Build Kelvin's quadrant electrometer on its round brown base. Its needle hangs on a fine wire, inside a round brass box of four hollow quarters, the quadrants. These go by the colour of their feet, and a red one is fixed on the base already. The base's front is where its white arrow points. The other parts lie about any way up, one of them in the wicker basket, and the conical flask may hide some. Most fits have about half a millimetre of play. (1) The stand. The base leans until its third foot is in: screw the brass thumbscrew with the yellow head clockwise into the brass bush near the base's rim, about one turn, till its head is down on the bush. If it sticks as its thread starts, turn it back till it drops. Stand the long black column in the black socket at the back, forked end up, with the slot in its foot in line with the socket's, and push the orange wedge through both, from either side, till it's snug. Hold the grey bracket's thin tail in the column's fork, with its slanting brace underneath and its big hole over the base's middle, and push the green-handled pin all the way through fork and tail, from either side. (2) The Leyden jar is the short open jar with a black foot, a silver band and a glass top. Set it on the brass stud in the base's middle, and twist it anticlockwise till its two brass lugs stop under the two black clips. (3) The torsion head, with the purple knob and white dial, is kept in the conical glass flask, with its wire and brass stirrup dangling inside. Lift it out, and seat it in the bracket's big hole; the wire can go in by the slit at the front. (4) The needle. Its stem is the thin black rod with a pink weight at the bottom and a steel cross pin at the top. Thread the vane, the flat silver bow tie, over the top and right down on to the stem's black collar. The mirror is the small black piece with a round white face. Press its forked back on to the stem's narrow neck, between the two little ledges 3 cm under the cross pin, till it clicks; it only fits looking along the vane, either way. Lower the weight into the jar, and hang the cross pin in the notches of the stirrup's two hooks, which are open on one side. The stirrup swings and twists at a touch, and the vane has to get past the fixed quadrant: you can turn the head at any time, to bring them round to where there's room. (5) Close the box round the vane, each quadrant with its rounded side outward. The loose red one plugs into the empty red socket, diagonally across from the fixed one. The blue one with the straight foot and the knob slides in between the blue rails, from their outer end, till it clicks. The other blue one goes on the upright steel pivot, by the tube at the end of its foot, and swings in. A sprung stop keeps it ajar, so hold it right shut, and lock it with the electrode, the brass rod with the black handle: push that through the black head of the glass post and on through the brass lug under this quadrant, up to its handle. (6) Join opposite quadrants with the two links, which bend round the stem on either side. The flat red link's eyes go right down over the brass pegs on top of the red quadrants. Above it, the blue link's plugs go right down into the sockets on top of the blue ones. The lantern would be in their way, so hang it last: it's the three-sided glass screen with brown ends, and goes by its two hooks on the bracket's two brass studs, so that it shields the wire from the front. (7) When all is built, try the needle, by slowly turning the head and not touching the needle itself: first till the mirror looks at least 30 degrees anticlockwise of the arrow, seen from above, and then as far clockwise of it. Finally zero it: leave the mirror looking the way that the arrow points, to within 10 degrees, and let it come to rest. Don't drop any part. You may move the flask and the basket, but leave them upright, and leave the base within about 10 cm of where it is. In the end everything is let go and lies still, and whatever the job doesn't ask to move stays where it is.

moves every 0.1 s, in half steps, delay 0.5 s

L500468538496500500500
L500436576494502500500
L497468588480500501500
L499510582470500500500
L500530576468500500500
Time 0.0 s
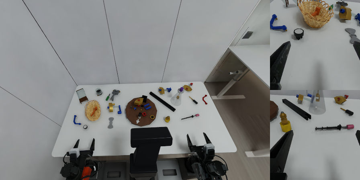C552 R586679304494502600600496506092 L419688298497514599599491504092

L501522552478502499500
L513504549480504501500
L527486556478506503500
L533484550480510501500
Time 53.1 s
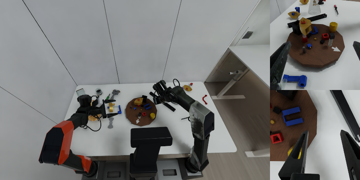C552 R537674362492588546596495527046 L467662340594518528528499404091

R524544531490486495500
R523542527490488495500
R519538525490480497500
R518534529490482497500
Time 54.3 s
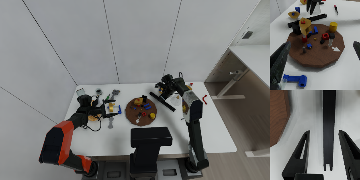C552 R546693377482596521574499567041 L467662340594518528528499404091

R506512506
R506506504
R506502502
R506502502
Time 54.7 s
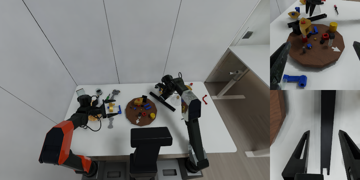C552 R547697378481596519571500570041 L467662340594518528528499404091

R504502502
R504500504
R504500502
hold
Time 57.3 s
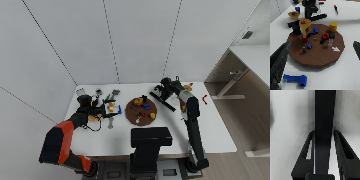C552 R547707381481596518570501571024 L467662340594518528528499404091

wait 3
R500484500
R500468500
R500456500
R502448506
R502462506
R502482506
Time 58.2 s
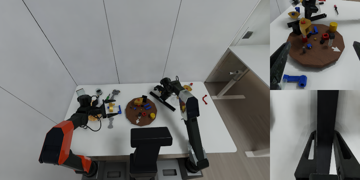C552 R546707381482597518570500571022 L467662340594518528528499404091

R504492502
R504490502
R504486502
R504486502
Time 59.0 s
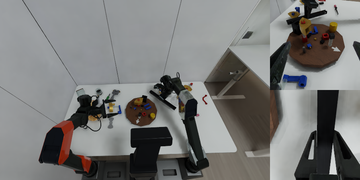C552 R546701381482597516570501572022 L467662340594518528528499404091

hold
hold
hold
hold
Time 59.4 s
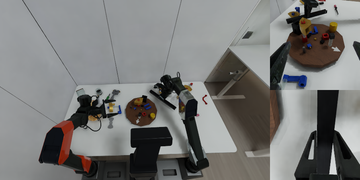C552 R546700381482597517570500572022 L467662340594518528528499404091

R498484496508490492490 L509498480500488500500
R497468490517478485490 L520496461500474500500
R491452481521470483490 L527490441504472500500
R483442477521470485490 L525490439506474500500
R485440477521470483490 L516494461504488500500
R487440479521470483490 L509496478
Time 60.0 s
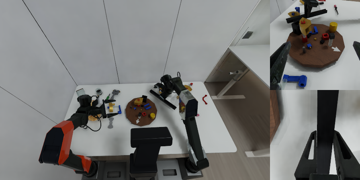C552 R546700381482597518569499572022 L467663340594519530531498405091

R487442479521472483490 L502500496
R487444479523472483490
R487444477521472481490
R487442475521472481490
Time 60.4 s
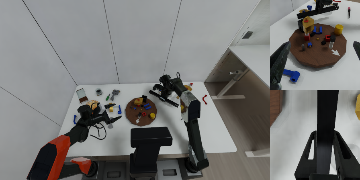C552 R546693378490596527555483582022 L470662333586519548549499413091

R487440477521472481490
R487442475521474481490
R487442477521474481490
R487440475521474479490
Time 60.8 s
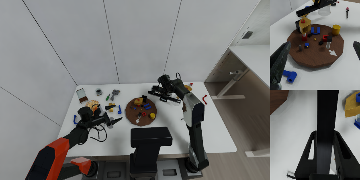C552 R545685375497593538535466587022 L471661331586519548549500413091

R487440475521474479490
R485440475521474479490
R487440475521476479490
R487440475521476479490
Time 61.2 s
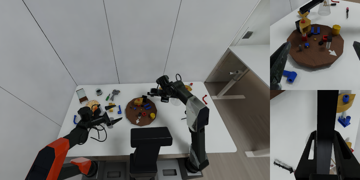C552 R544676372502588547516453587022 L471661331586519548549500413091

R487438475523476477490
R487438475523478477490
R487436473521480477490
R487436473521480477490
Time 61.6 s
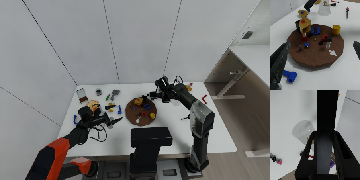C552 R543666367507580560490441580022 L471661331586519548549500413091

R485434473521480475490
R486434471523480475490
R486432471523482475490
R486432471521484475490
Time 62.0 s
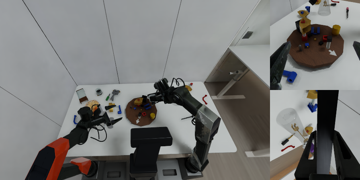C552 R542656363510569571468434568022 L471661331586519548549500413091

R483438475521484475490
R481446479522486473490
R477460487522488471490
R472472492520490471490
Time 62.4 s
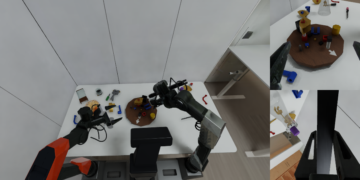C552 R541644359513557581448434554022 L471661331586519548549500413091

R464494504510492468490
R457510516500494466490
R448534531498496468490
R444556543496496468490
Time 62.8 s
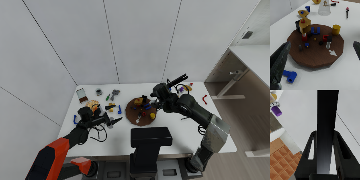C552 R539633355515542590430440539022 L471661331586519548549500413091

R450560541496498470490
R454562541496500472490
R455560544496500472490
R455562544496498472490
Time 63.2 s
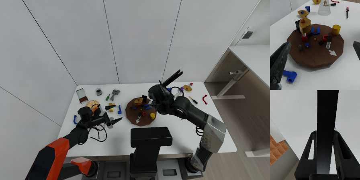C552 R535631357518532593418453532022 L471661331586519548549500413091

R455562544498500472490
R460560540497500474490
R464556536497500476490
R472544530497500482490
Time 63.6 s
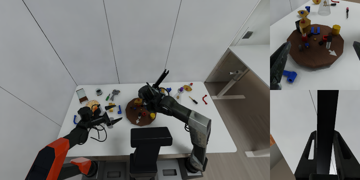C552 R526640363521531593410470531022 L471661331586519548549500413091

R479536523499500486490
R483530517501500490490
R487528513498502492490
R491524512498502492490
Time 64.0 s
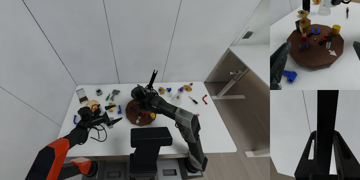C552 R519649371525528593405487529022 L471661331586519548549500413091

R493520510500502492490
R494518508500500494490
R494518508500500494490
R494516508500500494490
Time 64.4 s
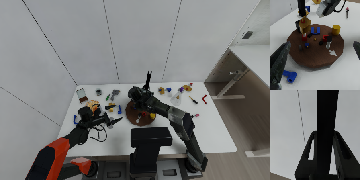C552 R515655374526527593404494529022 L471661331586519548549500413091

R496514506
R498510504
R500504502
hold
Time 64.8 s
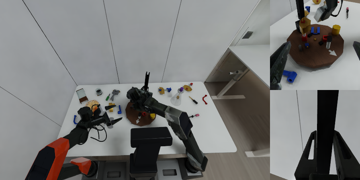C552 R514658376527527593404497529022 L471661331586519548549500413091

hold
hold
R498502502
R498502504
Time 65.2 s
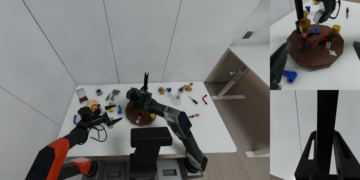C552 R513659376527526593404499528022 L471661331586519548549500413091

R498506502
R500512502
R500516500
R502516500
R502516500
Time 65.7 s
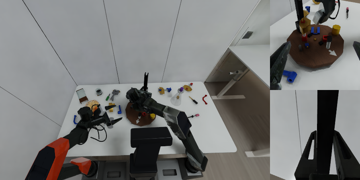C552 R513660377527526593404500529022 L471661331586519548549500413091

R500518500
R500518500
R500516500
R500510500
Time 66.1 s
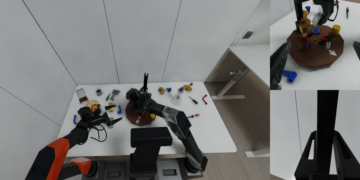C552 R513661377528526593404499529022 L471661331586519548549500413091

R500504500
hold
hold
R500512500
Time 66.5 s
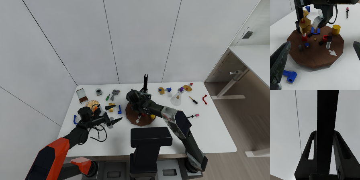C552 R513664377528526593404499529022 L471661331586519548549500413091

R500522500
R500528500500500498490
R500532500
R500528500
R500532500
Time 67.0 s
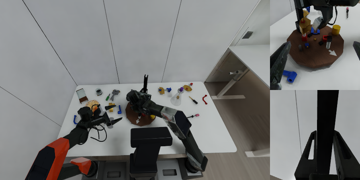C552 R513665377528526593404499529022 L471661331586519548549500413091

R498538500496498496490
R498544500496498494490
R498544500494500494490
R498550500492498494490
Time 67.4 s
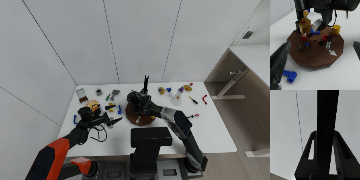C552 R513666377528524593404498530022 L471661331586519548549500413091

R498556500492498494490
R498556500490498491490
R498554500489498489490
R498554500489498489490
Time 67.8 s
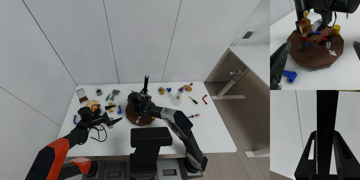C552 R514666377528521594405496529022 L471661331586519548549500413091

R498554500489498489490
R498554500489498489490
R498554500489498489490
R498554500489498489490
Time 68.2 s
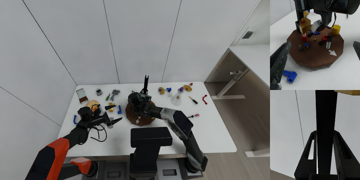C552 R514666377528520594405494530022 L471661331586519548549500413091

R498554500489498489490
R498554500489498489490
R498554500489498489490
R498554500489498489490
R498554500489498489490
R498554500489498489490
R498554500489498489490
R500500500500500500490
hold
R500504500
R498508500
R496506500498498496490
R494502498498498492490
R494498498501498490490
R494496498501498488490
R496504498500498494490
R496512498
R498518498
R500522500
R500522500
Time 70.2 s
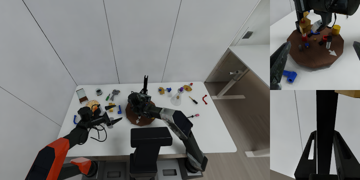C552 R513666377528519594404498529022 L471661331586519548549500413091

R500522500
R498526500
R498532500
R498534500496500496490
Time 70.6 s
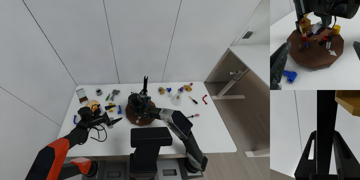C552 R513668377528518594404499528022 L471661331586519548549500413091

R498538500494500494490
R498544500494500494490
R498546500494498494490
R498546500492498492490
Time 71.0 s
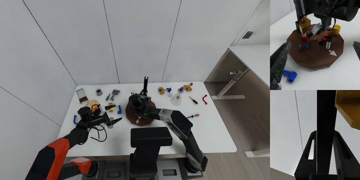C552 R513668377528517595404498529022 L471661331586519548549500413091

R498546500490498491490
R498546500490498491490
R498546500491498489490
R498546500491498489490
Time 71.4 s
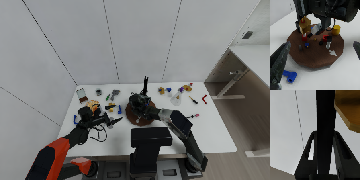C552 R513668377528516595404496529022 L471661331586519548549500413091

R498546500490498491490
R498546500490498491490
R498546500491498489490
R498546500491498489490
R498546500490498491490
R498546500491498489490
R498546500491498489490
R498546500491498489490
R500500500500500500490
hold
R500504500
R500504500
R498494500
R498482498500500496490
R498472498
R498466498502500496490
R498456498
R498446498506500500490
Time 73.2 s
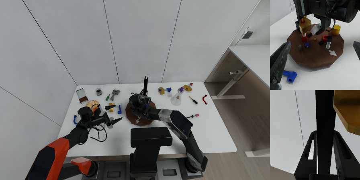C552 R513668377528516595404496529022 L471661331586519548549500413091

R500436498508500500490
R502426498510500503490
R502434496512502509490
R502442496511502513490
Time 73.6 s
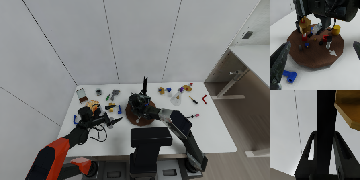C552 R513668377528517595404501528022 L471661331586519548549500413091

R502440496513502513490
R504440498513502513490
R504440498513502513490
R502440496511502515490
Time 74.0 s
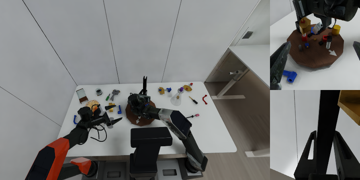C552 R513668377528517594404508527023 L471661331586519548549500413091

R502440496511502515490
R502440496511502513490
R502442496511502513490
R504444498511502513490
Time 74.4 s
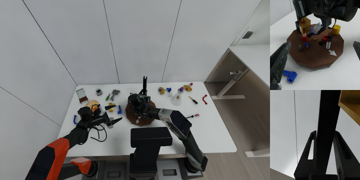C552 R513668377528517594404508527023 L471661331586519548549500413091

R504446496511502513490
R504446496511502513490
R506446494511502513490
R506446494511504513490
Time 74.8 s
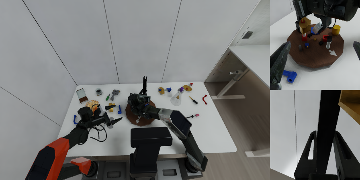C552 R513668377528517594404509527023 L471661331586519548549500413091

R506446494511504513490
R506446494511504513490
R506450494511504513490
R506458494509502511490
